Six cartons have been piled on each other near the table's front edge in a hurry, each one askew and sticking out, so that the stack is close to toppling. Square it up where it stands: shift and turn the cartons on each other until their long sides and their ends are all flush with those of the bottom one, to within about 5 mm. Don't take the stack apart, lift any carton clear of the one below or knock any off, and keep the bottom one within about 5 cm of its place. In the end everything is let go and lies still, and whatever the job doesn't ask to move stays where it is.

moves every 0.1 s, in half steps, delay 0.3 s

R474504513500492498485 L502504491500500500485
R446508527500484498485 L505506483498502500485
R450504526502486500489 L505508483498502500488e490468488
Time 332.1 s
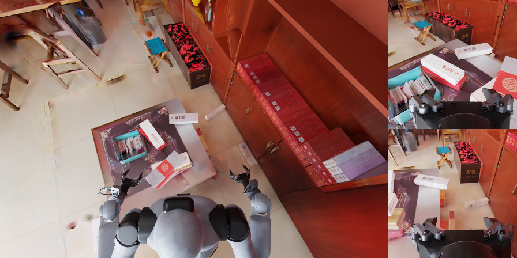C564 R570794322476557578595498531090e573753175 L407797316519558580597500477090e412747167

R450506526502486498483e557498530 L503506483498502500482e486464489
R443510529499482496485e573496543 L506510478496502501484
R430512530500478498489 L506510478498502500489
R452508524500486500500 L505506485
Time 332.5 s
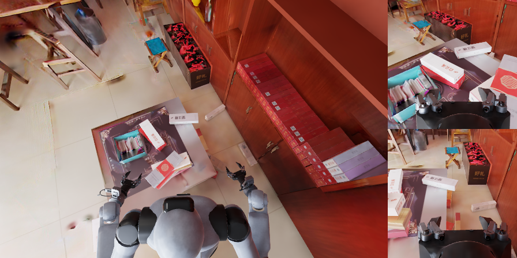C564 R562795326470557576592496539073e579755180 L407797313519558579597500477074e412744165

R454510523500484498484 L505508483498502500484e494472491
R444512529499480496484e567500564 L506510478496502501484e490466490
R435512533500478498489e574500577 L508512476496504501488
R459510518500486498500 L506506487
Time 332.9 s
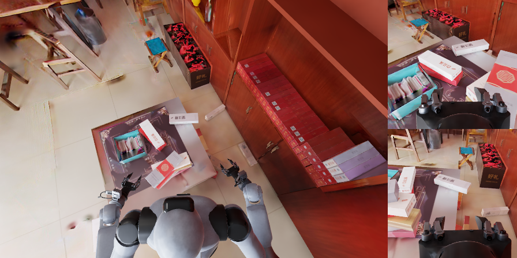C564 R551797332462558572587495550058e591756189 L408799310520559578597500475059e412739163

R461510518500486498484 L504508487498502500484
R446514525499480496484 L504510481498502500484
R440512528501478496489e555496587 L506512478498502500489
R440512528502478498483e555490593 L506514478496502501482
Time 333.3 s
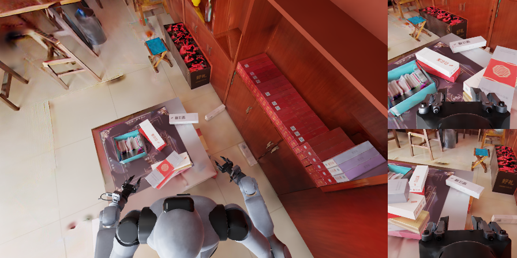C564 R540798337454558567580494560043e602757201 L409800307521560577596500474043e411734162

R438516528499476496485 L506514478496502501484e497474493
R448514526499480496490 L507510482498502500489e495474495
R446512525499478496482 L506512480498502500481
R440516526499472496484e519500600 L506512480496502501484
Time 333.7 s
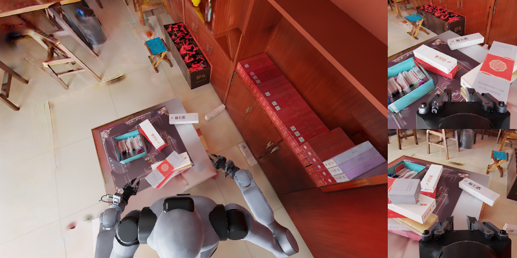C564 R528800342445559559569492572022e610758217 L410802303522561576596501472023e412731160

R456512525501480496492e520492582 L505512483496502501491
R457514522501478496500 L507510484
R441516523499472496500 L509512482498504500500
R462510524500482498500 L505510485e492484500
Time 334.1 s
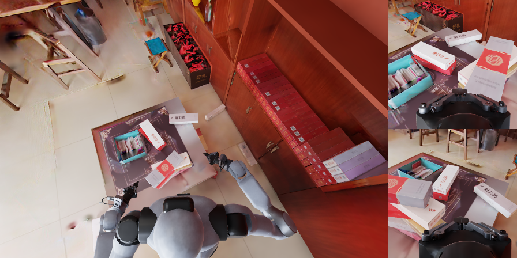C564 R517803347438561550556490582000e613760235 L412804299522563575596501471000e412727159

R461512520500482498500 L504512487496502499500e488484500
R448516518501472496500e485506582 L508514486496504501500
R442516525501468496500e478504596 L507516484
R448518524501468494500 L507514484496504501500
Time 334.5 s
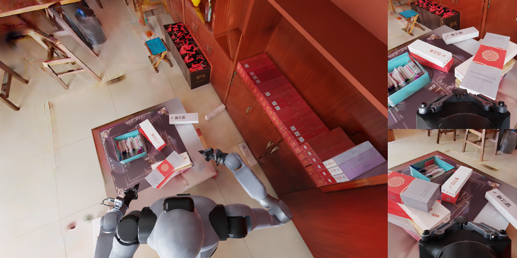C564 R507805351432562539542489590000e612762250 L413806297524564573595501469000e412725159

R449518522499468494500 L508516486
R453516519499468496500 L508516488496504501500
R459518518501468496500 L508516490496504501500
R462520515501470494500 L508514490496504501500
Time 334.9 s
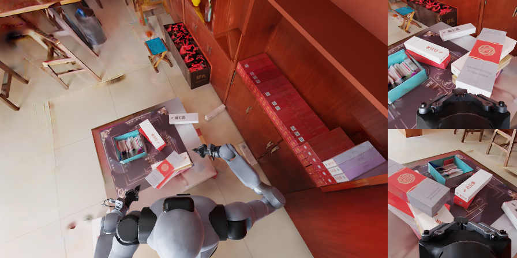C564 R496808354427564523520488597000e607763267 L414809294525565571594501466000e410723159

R465518511501470494500 L509514492496504501500
R471516508499470496500 L507514495496504501500
R485512507499482496500 L504510497
R489512506499484496500 L504508499498502500500
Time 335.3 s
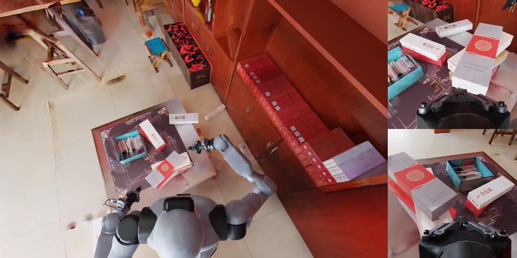C564 R487811356426567506496487599000e599763282 L416811293526567569593500464000e409723159

R485512499499478496500 L504510499498504500500
R484510503502480498500 L504508501
R488510502502482498500 L504508501498502500500
R492512500499482496500e485474538 L505506503
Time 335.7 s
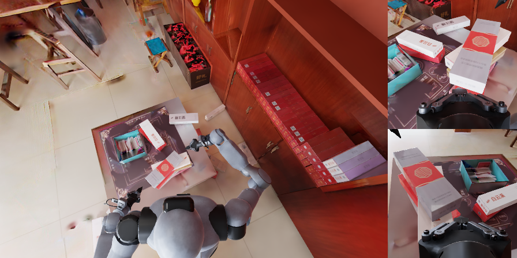C564 R483813357427568493480487597000e593762291 L417813292527569567593500462000e408723160

R492510500499484496500e488470541 L505506503498502502500
R496510501501486496500 L505506503
R495510495499484496500 L505506503498502500500
R493510495500484498500 L505506505
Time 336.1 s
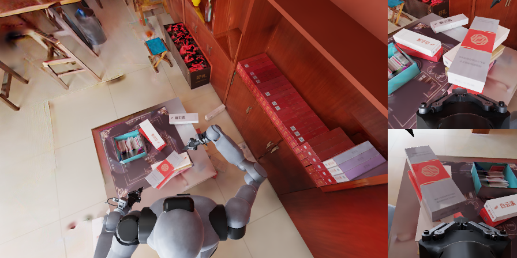C564 R480814357430569484466487593000e588760298 L417815292528570566592500461000e406724161

R496506501500492498500e494480522 L503502504
R500504502e503482514
R505504503
R504504501
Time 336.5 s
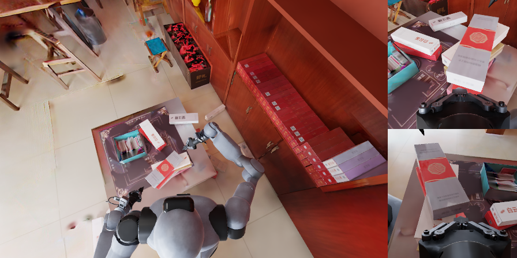C564 R479816356433570477457488589000e585757303 L418816292528570565592500460000e405725161

R502502502
R502502502
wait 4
R495522493 L505520507
R487542484 L513540514
R478550472 L524546520
R472542469e493508497 L527542525
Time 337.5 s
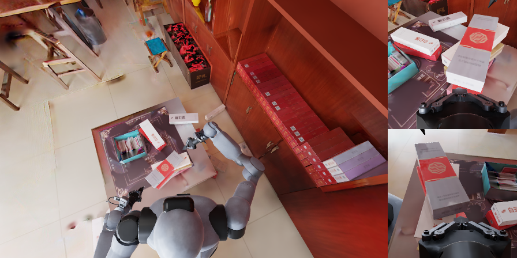C564 R479816356433571477456488589000e585755304 L418817293528570565592500460000e405726162

R472524471e498500502 L529524525500502498500
R476510470 L527508523
R479496477500496502500 L522492518504502497500
R484492481 L521484514506504497500
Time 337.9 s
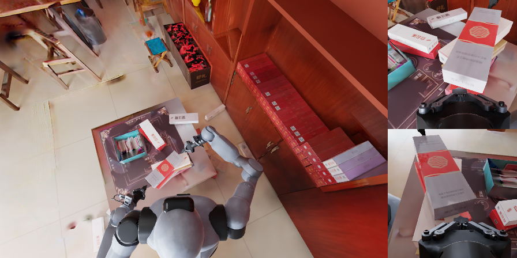C564 R475825352433571477457489590000e584758303 L422825297528571565592500460000e402734165

R495494485498500502500 L515480515504506497500
R503496485498504502500 L515474524504512497500
R511496486498512502500e533494481 L513476536504516497500
R517494484498514502500e540494474 L512484540504520497500
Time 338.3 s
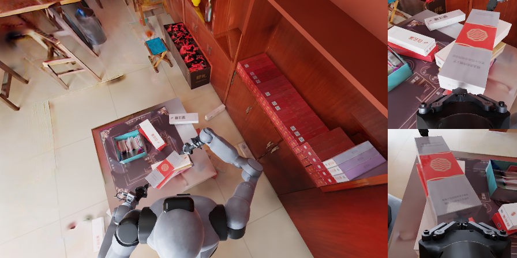C564 R473825349434571477457488589000e585757303 L424825299529570565591500459000e400737167

R519496480498514502500 L510490543504520497500
R514494479497516505500 L508492541504520497500
R516494479497514505500 L512492540502520498500
R515494481498514502500 L514492540502522498500
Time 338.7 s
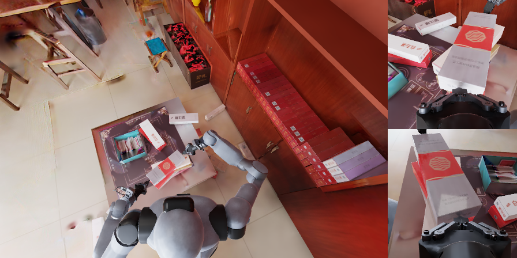C564 R478825350432571485466488593000e591756299 L425823305537570561586499449000e393739173

R515494481498516502500 L514492542502522498500
R510492480499514504500 L513494538502520498500
R502492479498506502500 L513492526502512498500
R497492482498504502500 L514494520502510498500
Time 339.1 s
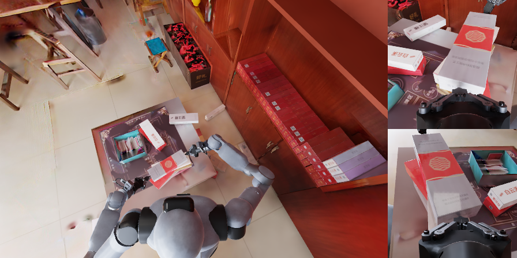C564 R484825350430571494480488597000e599756292 L426823312545570555578499438000e383743184

R497492484499506504500 L518494517501512496500
R497492482499506504500 L516492519501510496500
R495492483498504502500 L515492515502508498500
R491492483 L514492511502508498500
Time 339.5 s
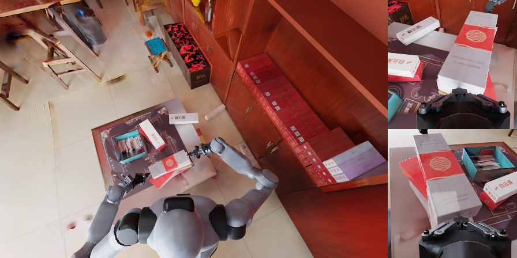C564 R488825349430571500488488599000e603756287 L426823317549570551572500431000e377745192

R491492485499502504500 L516494511501508496500
R491492485499504504500 L516494511501508496500
R493492483 L516492511501508496500
R491492483499500504500 L516492509501506496500
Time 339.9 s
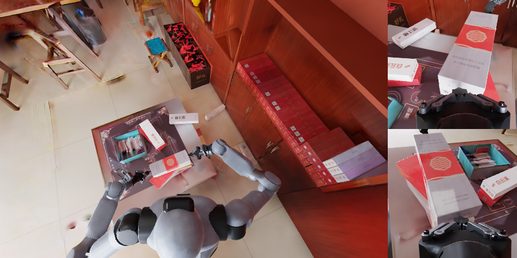C564 R490825349430571503492488599000e605755284 L426823320551570549569500428000e374745197

R487492486 L515492505
R485492487 L514492499
R485492487 L514492499
R485492487 L514492499
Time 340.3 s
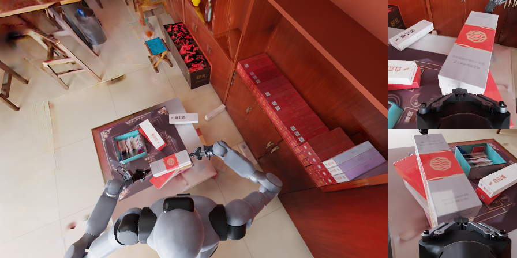C564 R491825349430571506496488599000e606755282 L426823322553570548567500426000e372746200

R485492487 L514492499
R485492487 L514492499
R485492487 L514492499
R485492487 L514492499
R481490483 L516500499
R476490480497496505500 L516506499
R476482480497494505500 L516502499
R476474480499494504500 L518498499
R480476479499496506500 L520496498501504496500
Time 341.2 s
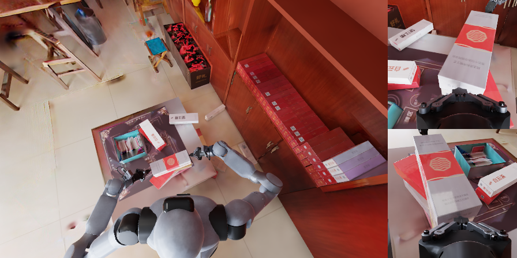C564 R491825349430571506496488599000e606755282 L426824322553570547567500426000e372746200

R483480475499498506500 L524494495501506496500
R483494477 L519494494501506496500
R482504481499498504500 L515496495
R497506494498500502500 L503502493498502498500
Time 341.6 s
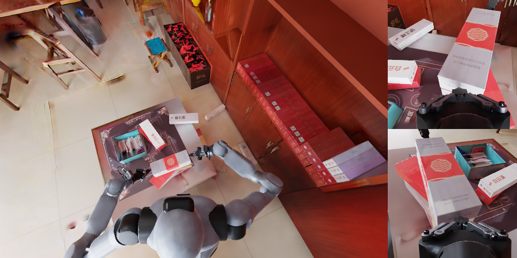C564 R491824348430571506497488599000e607755282 L426825323553570548567500425000e372747201

R511508504500500500500 L488508492498500500500
R516528509 L480530492
R521550514 L476550490498496500500
R509560504 L493560493
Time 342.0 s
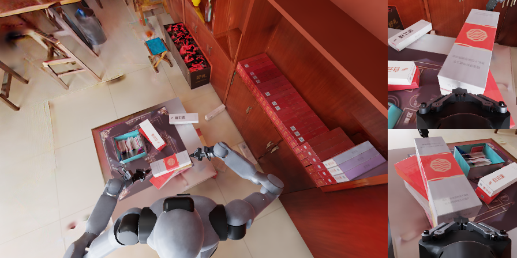C564 R492825347430571507498488599000e607755280 L426825322554570547566500425000e371747201

R493558495 L508558498
R479534486e479528496 L521532504
R472512483498498500500e483524495 L528510507500502498500
R468492484499496504500 L530490508504502497500
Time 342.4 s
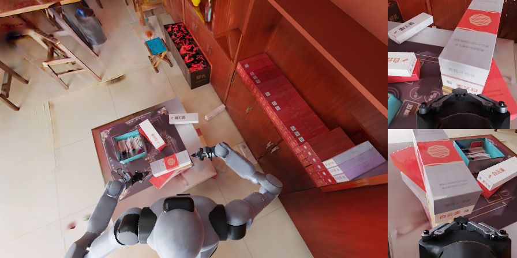C564 R494834350430571507498487599000e606757280 L423834321553571547567500425000e372748202

R466482482499494506500 L527484505503502495500
R468480490499490506500 L526486499503498493500
R461474497499486506500 L528486497503496493500
R457478508499482506500 L530486496501490494500
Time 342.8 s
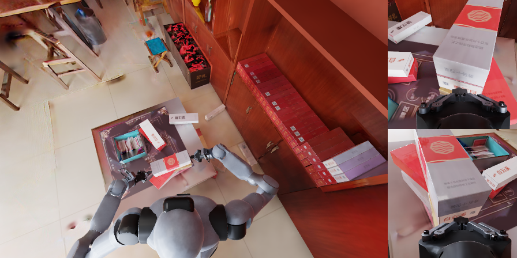C564 R491837348430571506497488599000e603760280 L426837322553571547566500425000e373751203

R458484512499478506500 L530484496501488494500
R456488515499478506500 L532484496503488493500
R456488513499480506500 L532484496503488493500
R455490511499480504500 L531484494503486493500
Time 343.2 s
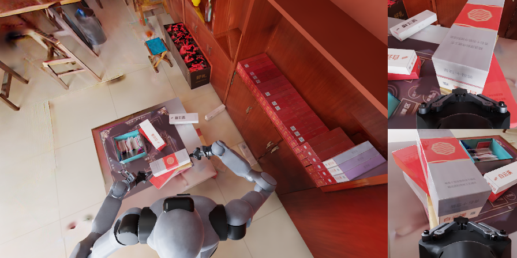C564 R489835351430571501490488599000e600760285 L426837322549571550571500430000e376752200

R455490511497478505500 L531482494503486493500
R456490506497480505500 L530482496503490493500
R458490504499484504500 L530482498505492493500
R464496491499486504500 L528484499505496493500
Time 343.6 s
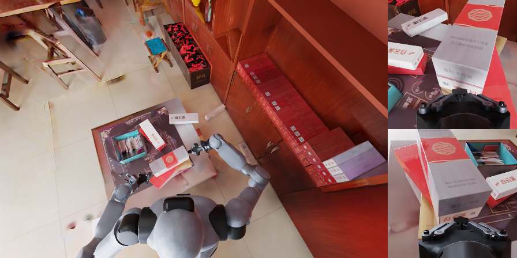C564 R486835357430571493479488597000e593760293 L427837321543571556579501439000e381753195

R468502480497490505500 L526484495503500493500
R466500472497490505500 L523476492503498495500
R463496468497488505500 L522468490505496495500
R461494465497484505500 L523470481505494495500
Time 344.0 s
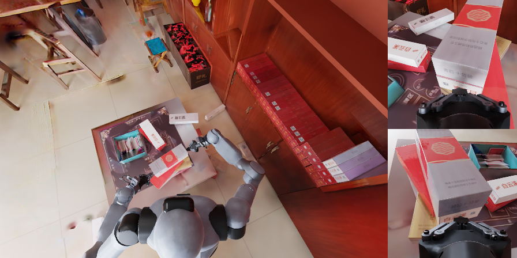C564 R484836361431571489472488595000e587760299 L427837320539570559583500444000e385754190

R456492464499482504500 L522474475505490495500
R452492462499480504500 L523478469505490493500
R452490460497480505500 L523480469505490493500e529474458
R452492460497480505500 L521480472505490495500
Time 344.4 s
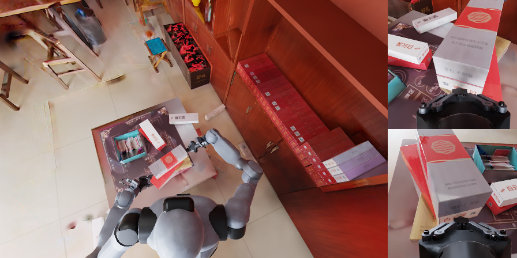C564 R481837359431571485467488594000e584760301 L427835315536571561586501449000e388751185

R454492462497482505500 L523480473505490495500
R461492467497486505500 L522478488505494495500
R465492468497488505500 L521478494505496495500
R465492468499488504500 L520478496507496495500
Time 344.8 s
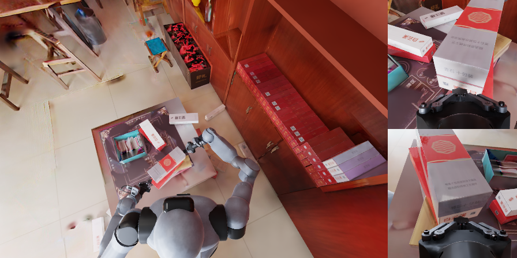C564 R477837356433571478458488590000e580760303 L427835308530571564590500457000e393747177

R465492466499488504500 L519480494507496495500
R465492468497488505500e489490514 L520480498505498495500
R468492470497490505500e489488516 L520480500505498495500
R470494471496490503500 L519478502505498495500
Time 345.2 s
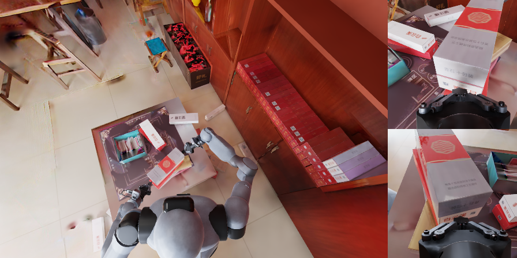C564 R475837354434571476454488588000e578760305 L427835303527570566592500462000e398744172

R468492470497490505500 L519478502507498497500
R467492468497490505500 L519478502507498497500
R472492469497492505500 L521480504505500495500
R474492472497492505500 L520480510505502495500
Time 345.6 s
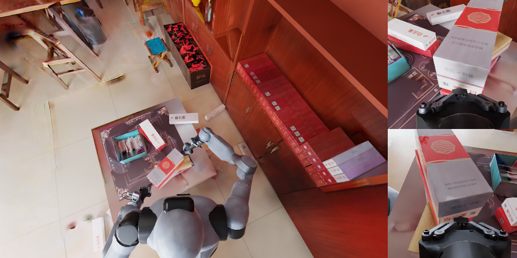C564 R473837353435571473452488587000e577758307 L427835301525570566593500464000e400742170

R477492474497492505500e493496507 L521480512505502495500
R477492474496494503500e493496507 L521480512505502495500
R477492474498494502500 L521480514505502495500
R477492474499494504500 L519480515505502495500
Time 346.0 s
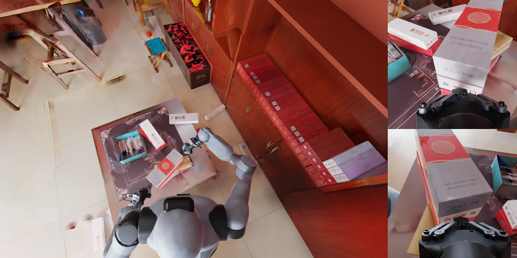C564 R472837352435571472450488586000e576758308 L427835300524570567594500466000e401741169

R477492474497494505500 L519478515507502495500
R479492474497494505500 L521478514507502495500
R479492474497494505500 L521478514505502495500
R477492474497494505500 L519480515505502495500
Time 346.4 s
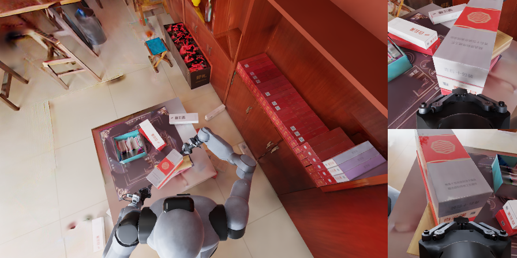C564 R472837352435571472450488586000e576757308 L427835299524571567594500466000e401741169

R477492474497494505500 L519480515507502495500
R477492474497494505500 L519480515507502495500
R479492474497494505500 L519480515505502495500
R479492474497494505500 L521480514505502495500
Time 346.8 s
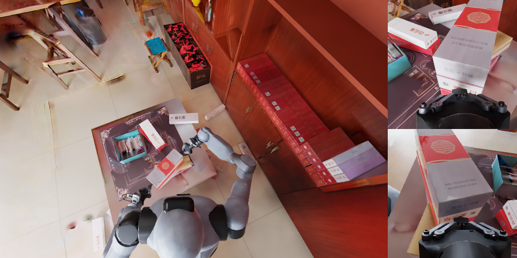C564 R472837352435571472450488586000e576757308 L427835299524571567594500466000e401741169

R477492474497494505500 L519480515505502495500
R474492470497492505500 L521480512505500495500
R471492467497490505500 L520480508506500497500
R474494470497492505500 L518490507506500497500
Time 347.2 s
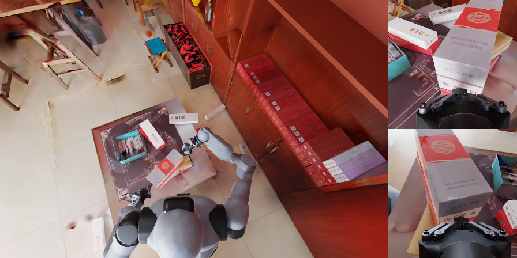C564 R472837352435571472450488586000e576757308 L427835299524571567594500466000e401741169

R479494476496494503500 L518500507503500495500
R495498493498498502500 L506506499501500496500
R508500511500500500500 L494508491500500498500
R514524520e490494510 L488526488
R515548526500502500500e478500510 L481548487
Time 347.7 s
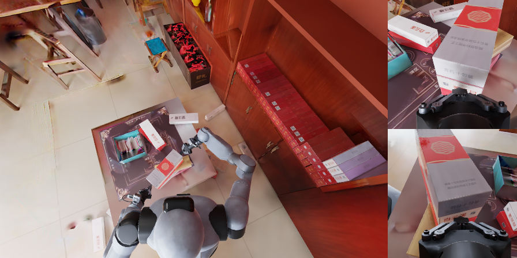C564 R471836352435571472449488585000e576757309 L427836298523571567594500467000e402741168

R506560509 L491560496
R497558494 L505558503
R486536478 L515532513502502500500
R481514473 L520510519
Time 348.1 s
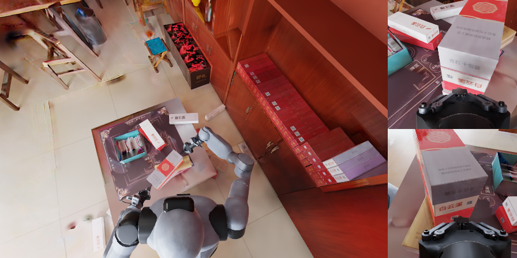C564 R473842355435571472449487585000e573757310 L424842297524571567594500467000e402742169

R471494467498496502500 L523488524504502497500
R466488462497492505500 L527476525505502495500
R469488463495496507500 L518468531507506495500
R468488459495500507500 L513460538509512494500
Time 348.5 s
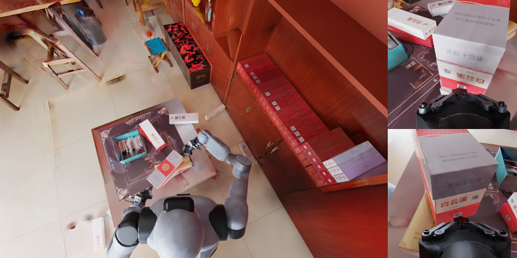C564 R471848353435571472450488586000e571759309 L426848299524571567594500466000e402747172

R468486459495506507500 L503464546509518494500
R465486458495508507500 L495470550509520494500
R465484456495508507500 L494472552509520496500
R463482456496508509500 L494472552509520496500
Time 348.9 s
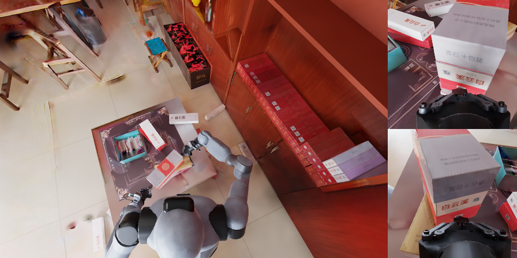C564 R471848352434571475454488588000e574760307 L425847300527571565592499462000e399748174

R463482456496508509500 L498472551509520494500
R463482454496508509500 L498474551509520494500
R463482454496508509500 L502474551507520495500
R461480455496508509500 L502474551507520495500
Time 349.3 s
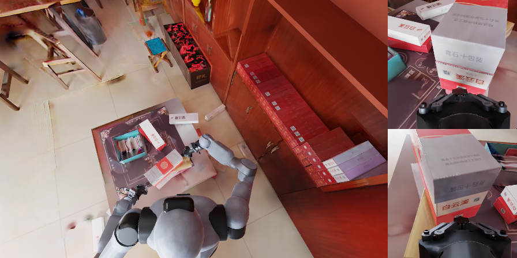C564 R472848352432571484465488593000e579761303 L420847306535571561587500450000e389749181

R461480455494508509500 L504474550507522495500
R459478455494508509500 L506476550507522495500
R459478457496506509500 L511476545507518493500
R459478457496504509500 L515478538507516493500
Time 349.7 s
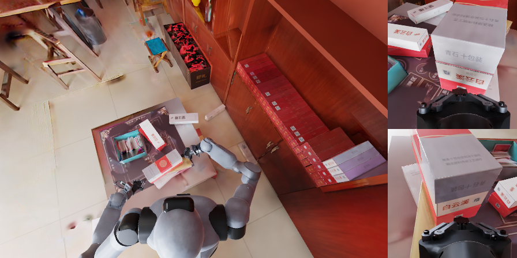C564 R472848352430571492477487596000e584762299 L415846313542571556580500440000e381750190

R461478459496500509500 L525488526505512493500
R464478462496496509500 L534496518505508493500
R469468463498494511500 L545492512505508493500
R473458464498496511500e511508482 L551484513504508491500
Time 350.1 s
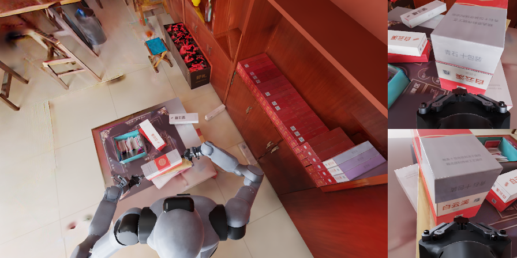C564 R473848351430571499486488598000e588764295 L411846319547571552574500433000e376751199

R481460465498498511500e515508475 L558482513504512491500
R487466464498500511500 L562482517504514491500
R491474463498502511500 L567482518505514493500
R491474465496502511500 L567482518503514493500
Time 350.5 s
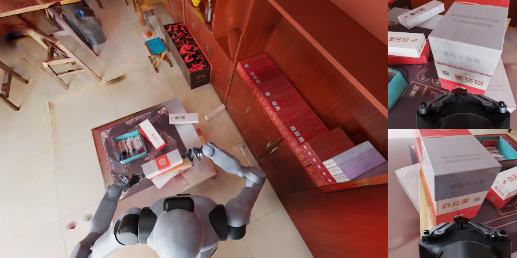C564 R476846350430571501489488599000e591764292 L413848321549571551572501431000e375752201

R491474465496500511500 L569482517502514491500
R490474467498500511500 L570480515502514491500
R476474468498498511500 L558482507502510491500
R472472469498496511500 L554482506502510491500
